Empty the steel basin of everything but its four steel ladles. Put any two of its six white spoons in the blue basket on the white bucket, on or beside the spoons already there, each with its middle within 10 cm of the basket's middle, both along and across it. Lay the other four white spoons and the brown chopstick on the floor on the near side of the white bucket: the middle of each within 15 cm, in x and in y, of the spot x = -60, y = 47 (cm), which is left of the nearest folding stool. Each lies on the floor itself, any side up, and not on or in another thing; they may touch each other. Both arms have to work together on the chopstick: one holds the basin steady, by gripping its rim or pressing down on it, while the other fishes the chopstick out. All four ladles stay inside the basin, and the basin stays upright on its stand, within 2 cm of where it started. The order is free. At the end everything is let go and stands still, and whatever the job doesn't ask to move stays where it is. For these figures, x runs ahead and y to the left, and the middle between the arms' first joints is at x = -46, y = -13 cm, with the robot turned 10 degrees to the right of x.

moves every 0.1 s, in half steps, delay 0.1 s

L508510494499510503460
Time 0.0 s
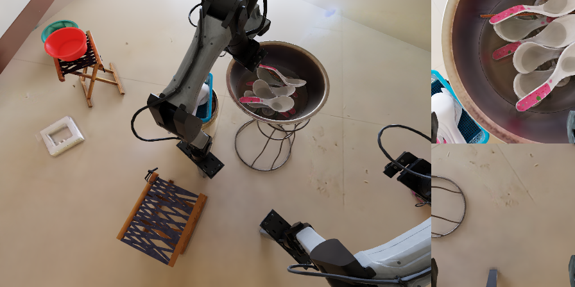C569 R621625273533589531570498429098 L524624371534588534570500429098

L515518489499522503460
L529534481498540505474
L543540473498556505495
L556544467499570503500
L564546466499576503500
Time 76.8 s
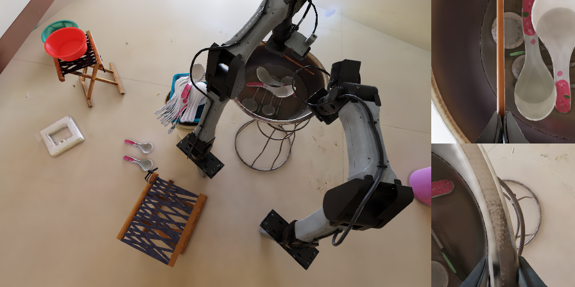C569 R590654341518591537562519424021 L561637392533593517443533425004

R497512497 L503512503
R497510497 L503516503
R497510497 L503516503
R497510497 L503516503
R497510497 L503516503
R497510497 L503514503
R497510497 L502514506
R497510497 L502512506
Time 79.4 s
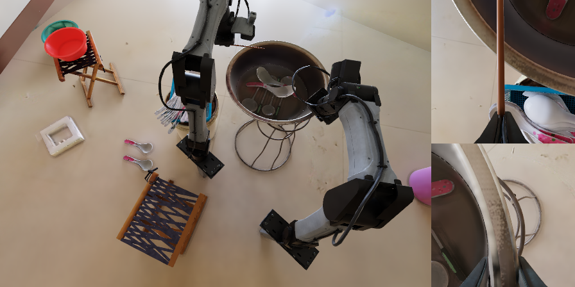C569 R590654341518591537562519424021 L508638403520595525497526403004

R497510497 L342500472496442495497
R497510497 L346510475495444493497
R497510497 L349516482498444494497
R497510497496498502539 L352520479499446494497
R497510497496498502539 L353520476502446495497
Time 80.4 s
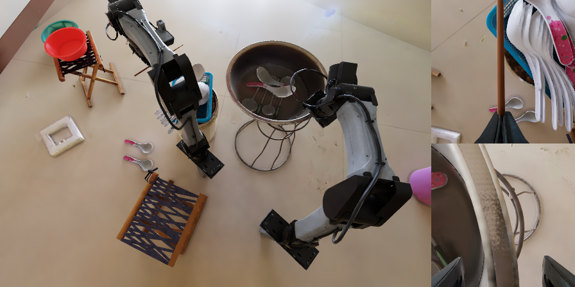C569 R589657340516592535563518424058 L441648389503596529571518432004

R493444483 L374542426501444493497
R493420468 L381558425501444491497
R492398456 L385572430503442492497
R500394435503500497500 L392590436503442492497
R508402418499498494500 L395602443506440493497
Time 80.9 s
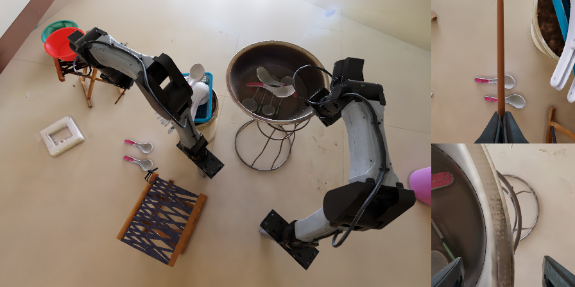C569 R588647337516592536563519425058 L413662370496596528595512470004

R527426401497498493500 L400612450507438497497
R543444392493498490500 L402620455508438499497
R555458385493498490500 L406624460509438501497
R554470383491496489500 L404626463508438503497
R551476386489494490500 L407632466508436503497
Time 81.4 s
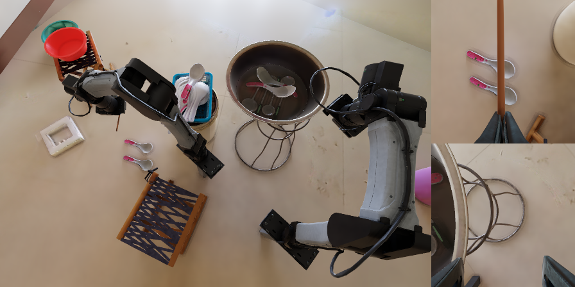C569 R596636319521591536564515425058 L397688358492596526599506509004

R551476391491492489500 L410634467507436506497
R549476392492490491500 L414638467507434506497
R547478391492490491500 L419642468505432507497
R543476392492488491500 L425646472503430507497
R542478395492488491500 L432650475503430507497
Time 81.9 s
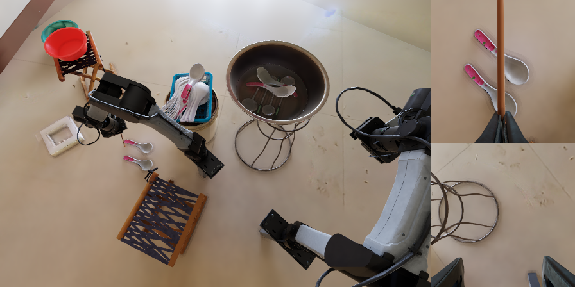C569 R609631298528590533565507425058 L386719351486596525589501546004

R541480397492486491500 L445652483504430509497
R539482398490486491500 L452652486504428509497
R531484410491486493500 L459652491503430512497
R523484422493484494500 L462650497503432512497
R514484442496484495500 L456646504504438514497
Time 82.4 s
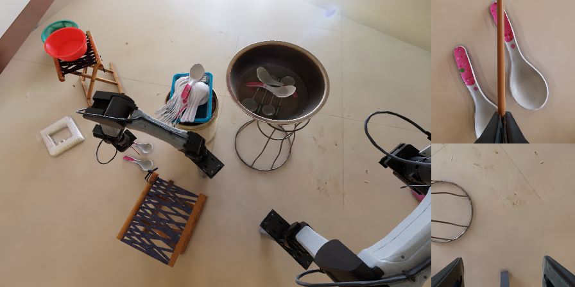C569 R620628279533590528567499425058 L385755347481597518563497577004

R507480456498486496500 L454640509503444516497
R496480476501488497500 L456620510503456516497
R491480489503492497500 L466602508500466515497
R490484498504494498500 L471574504498476512497
R490484498 L473554503498484510497
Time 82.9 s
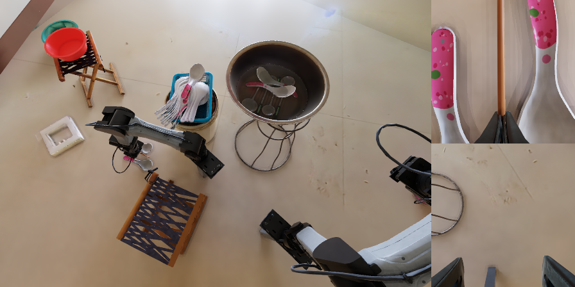C569 R622627274532591528571497429058 L382782348474595515543497590004

R490484498 L477536503497490508497
R492484497 L482528503497492508497
R494486496 L490522502494494507497
R494490496 L496520500493496505497
R497496497 L496514500493498503497
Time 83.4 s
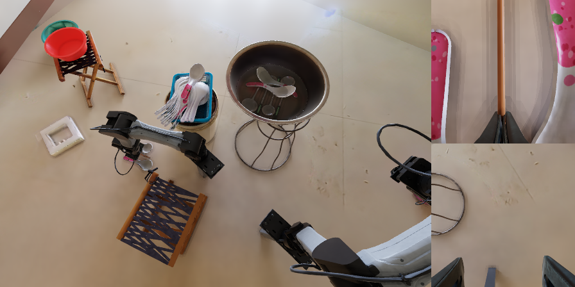C569 R621626273532590530571498430058 L380787348472595515539497592004

L494508501495498504497
L494504501495498504497
L496504500494498502497
L497504499494498502497
L497504499494498502497
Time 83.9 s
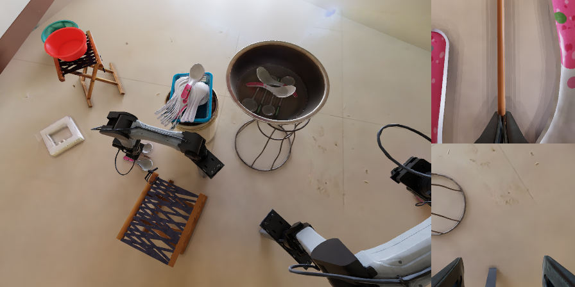C569 R621625273532590530571498430058 L380788349471594515539497592004

L499504498494498502497
hold
hold
hold
L496498500
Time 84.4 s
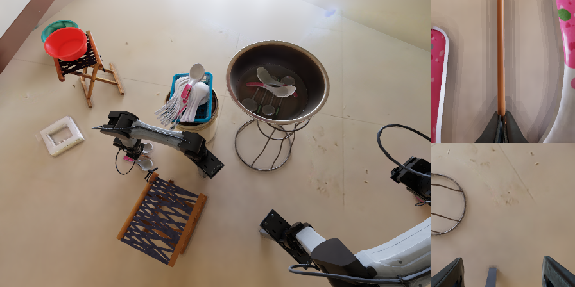C569 R621625273532590530571498430058 L380788348470595513539500592004

hold
hold
hold
hold
L500500500500500500519
L500500500500500500519
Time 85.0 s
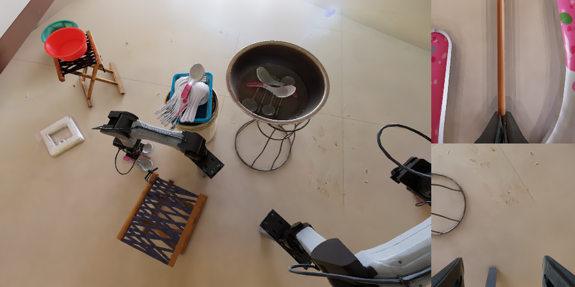C569 R621625273532590530571498430059 L379788348470595513538500592007

L500500500500500500514
hold
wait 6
L496474502
L491450504
L485420506
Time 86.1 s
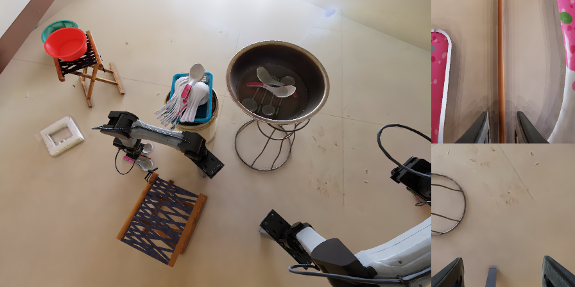C569 R621625273532590530571498430059 L381789348471595512538500592022

L466388512
L452350516503508507540
L458334514503518507540
L481322506502534504540
L498320501500548500532
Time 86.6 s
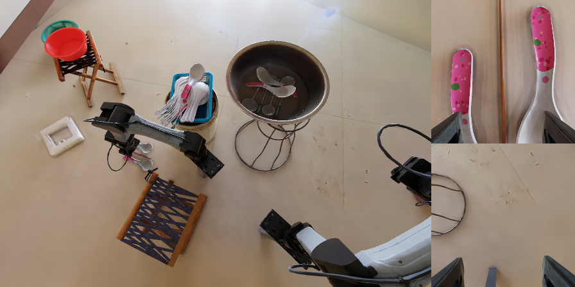C569 R621625273532590530571498430059 L377765350470594514543501590070

L515318500501558497523
L523318499501562497508
L537320506501566497500
L551324513502568495500
L568330521501570493500
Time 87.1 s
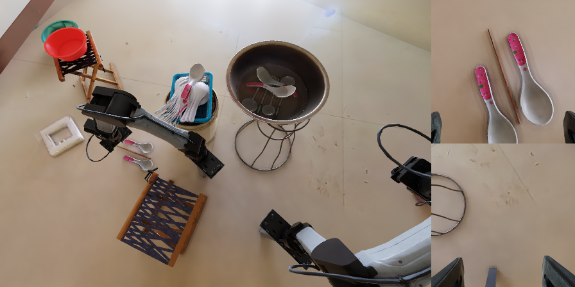C569 R621625273532590530571498430059 L376730350473594523571504571093

L578334525501570491500
L593338529502570488500
L601342537502570488500
L605340551502570490500
L605336557504570494500
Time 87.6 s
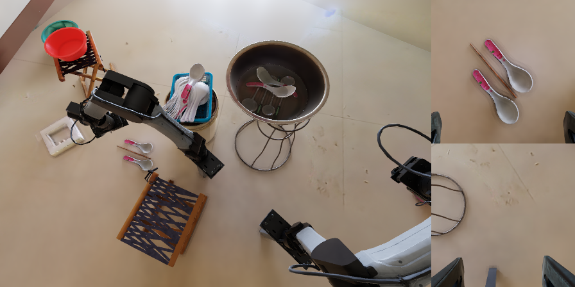C569 R621625273532590530571498430059 L387700355484594529592504538093

L613340560506568493500
L619344558505568491500
L628354560504568489500
L635360561502568490500
L649374567502566490500
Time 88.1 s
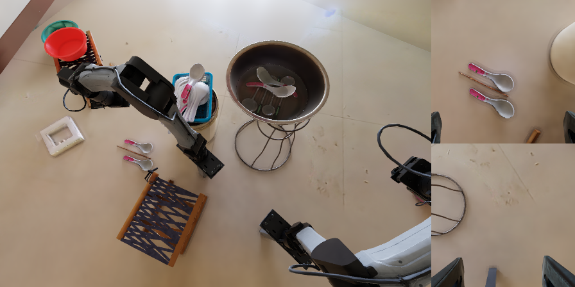C569 R621625273532590530571498430059 L402673369496594533600505498093

L655384571504566489500
L662408574504564489500
L665428575504562489500
L671442568502560490500
L671444563505558491500
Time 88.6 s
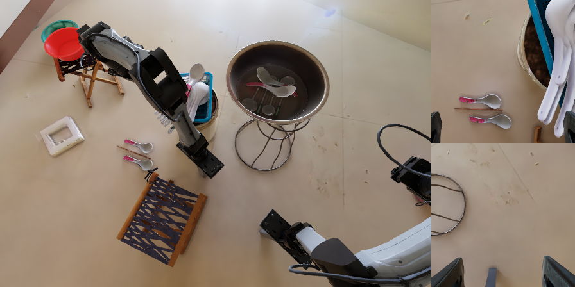C569 R621625273532590530571498430059 L429659388513595530590502457093

L670440551506556493500
L671438542508556494500
L672438526508554494500
L675438516508554492500
L676438498506554493500
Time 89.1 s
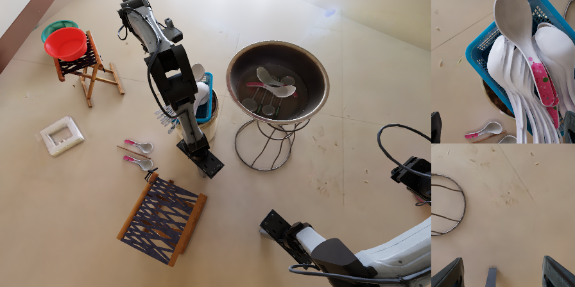C569 R621625273532590530571498430059 L462654400523594523567502425093

L676438489505554491500
L675440470505554491500
L672442459504552489500
L670444449502552490500
L668446445502552490500
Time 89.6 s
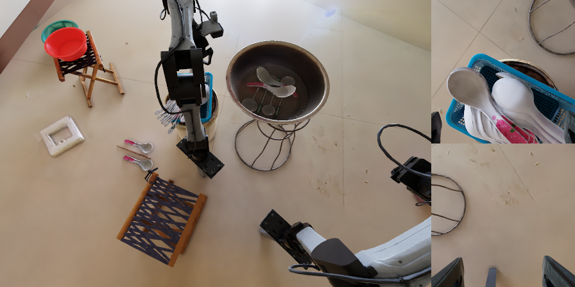C569 R621625273532590530571498430059 L496648401531594513533503406093

L665452444501552491500
L663464445498550490500
L659480440494550492500
L656498437491550493500
L651504426491550493500
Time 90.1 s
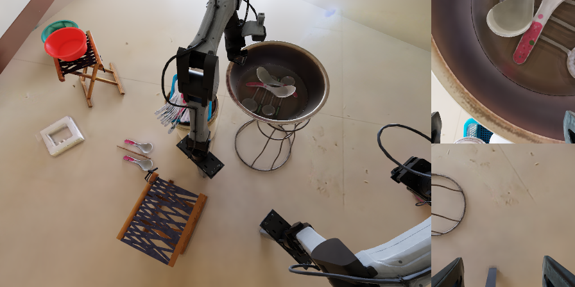C569 R621625273532590530571498430059 L527642394535593505498506400093

L648504419491550493500
L635500418493546494500
L621498422493544494500
L591498433493534494500
L569498442491528495500
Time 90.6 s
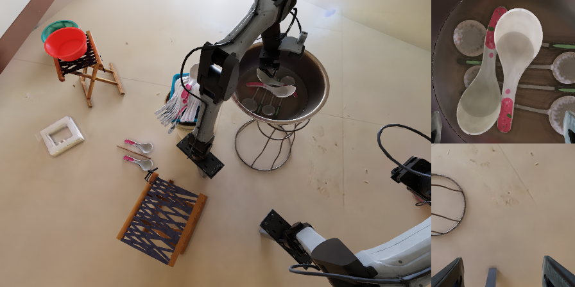C569 R621625273532590530571498430059 L559646380535593492463505407093

L544496455491520495500
L534494462491518495500
L517492469492512497500
L507492475492508497500
L500490480492506497500
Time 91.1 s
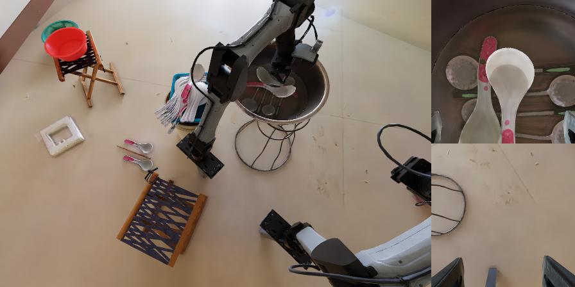C569 R621625273532590530571498430059 L566647377534593489456505410093

L498490481492506497500
L498490481492504497500
L498490481492504497500
L499492483494504496500
L499492487497504497500
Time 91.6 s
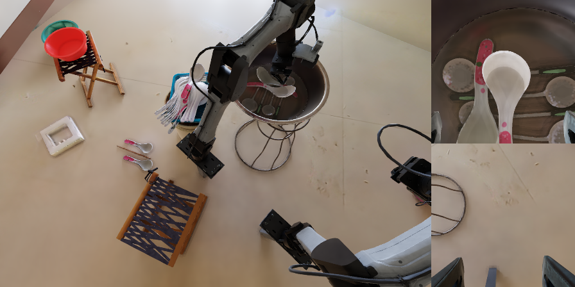C569 R621625273532590530571498430059 L566646375534593486455503411093

L499492494
L498494496
L499494498
L500496500
hold
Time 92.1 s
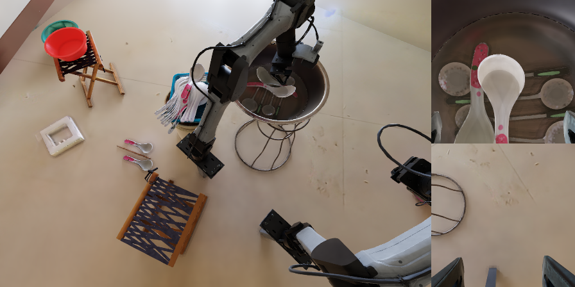C569 R621625273532590530571498430059 L566646374535592484453503412093

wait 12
L503518503497500503491
L508542503494502507491
L513576505491504510495
L519608505487506516500
L522620501486506519500
L525620498487504516500
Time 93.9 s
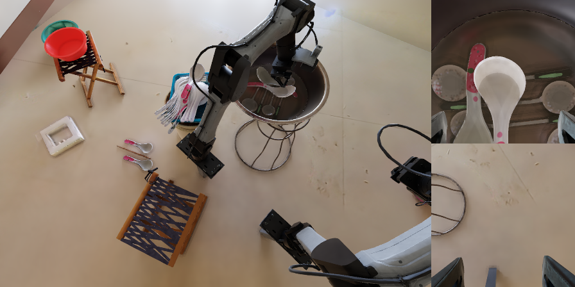C569 R621625273532590530571498430059 L568654374532593481452498412085

L518604497489502516500
L514586496492500512500
L512570502494498511500
L506564499494498511500
L504560498494498511500
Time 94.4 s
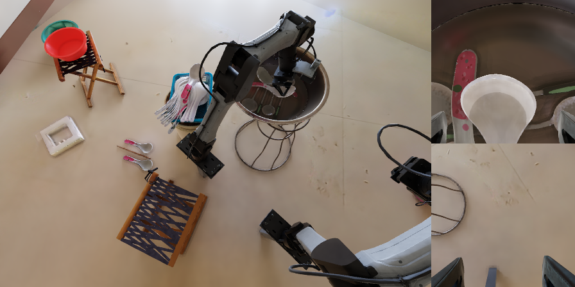C569 R621625273532590530571498430059 L572664372529593478449495414085

L499558498492498512500
L496554500492498512500
L494548501492496512500
L494546501492496512500
L493544499492498512500
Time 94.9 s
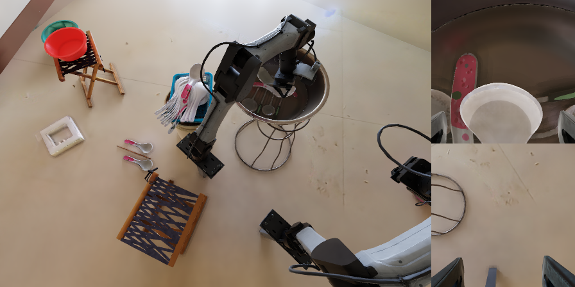C569 R621625273532590530571498430059 L573665372529593478449495414085

L493544499492498512500
L493544499492498512500
L493538499494498511500
L494524501497498508500
L496506502
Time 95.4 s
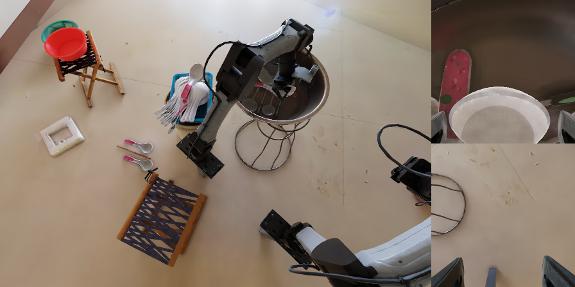C569 R621625273532590530571498430059 L572671372524594475451489414085

hold
hold
hold
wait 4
L500498500500500500466
L500496500500500500466
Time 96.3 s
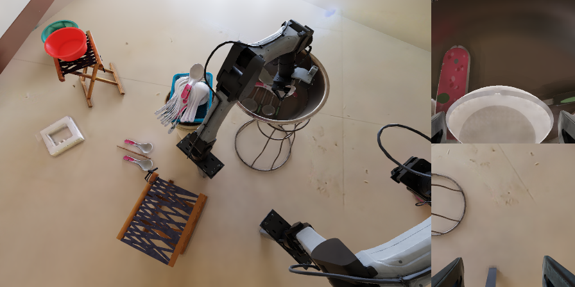C569 R621625273532590530571498430059 L572671372524594475451490414069

L500498500500500500481
L500498500500500500483
L500498500500500500483
L500498500500500500483
L499474498
L498452496501500497490
L498416494506500489490
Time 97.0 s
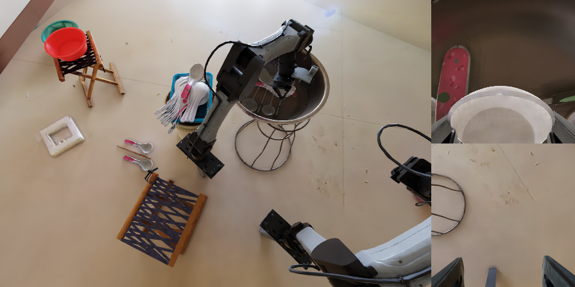C569 R621625273532590530571498430059 L572669372524594476451490413068

L494394492510500483490
L491366489517500473490
L492334491523500462490
L493320490525500457490
L494324492526502454490
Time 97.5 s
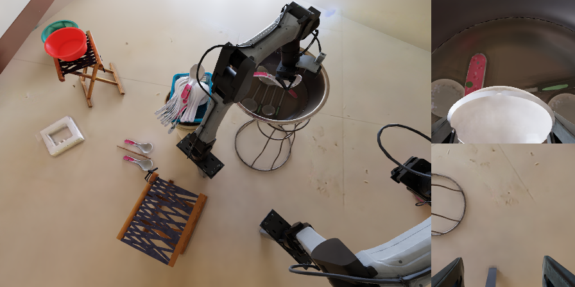C569 R621625273532590530571498430059 L571647372537592486451506413068

L496352491519502459490
L495378493515502465490
L496420495509502475490
L498450496504502483490
L498470494502502488490
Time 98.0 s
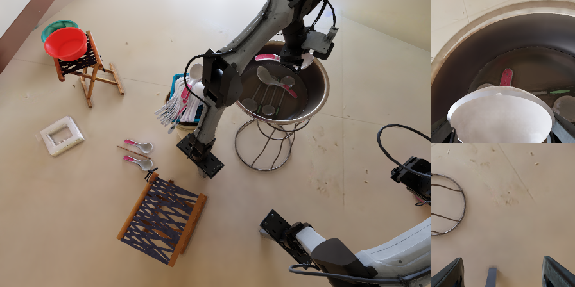C569 R621625273532590530571498430059 L572629371552586495453523415068

L498474496502502488490
L499474498502502488490
L499474498502502488490
L499476498502502490490
L502480499503502492490
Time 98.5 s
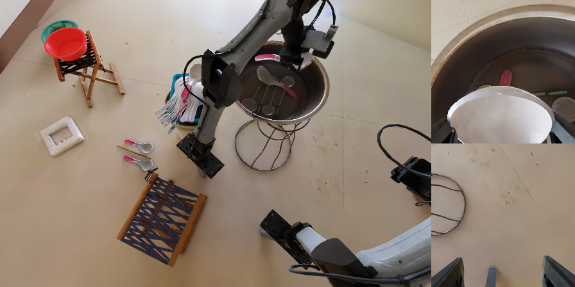C569 R621626273532590530571498430059 L571627371553584494454523414068

L504486498504502494490
L503492503
L503496503
hold
hold
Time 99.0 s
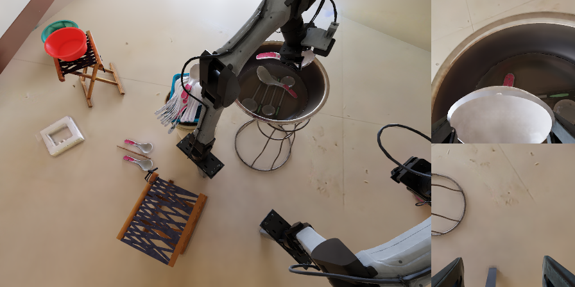C569 R621626273532590530571498430059 L571625370556583495454526415068

hold
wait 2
L473502518499490503490
L446502536499480503490
L403504559497466503490
L377504573498458505490
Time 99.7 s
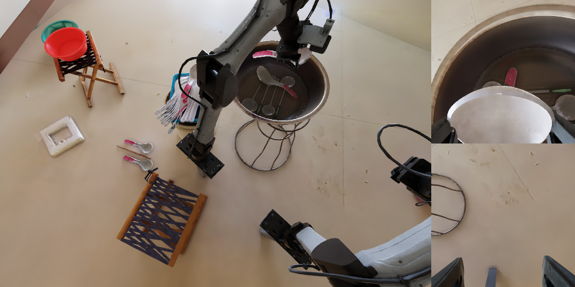C569 R621626273532590530571498430059 L564625375556583499461526412068

L361506577498452505490
L357508577496450506490
L353514568494450507490
L350516562492450508490
L345522545490452507490
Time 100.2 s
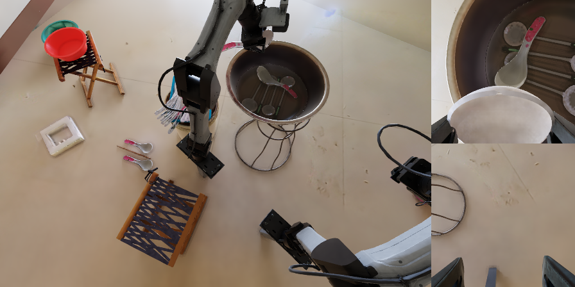C569 R621626273532590530571498430059 L537623390553583518491526404068

L340524534490452507490
L339534521487452506490
L342540518487454506490
L346552516486454504490
L349560519488456503490
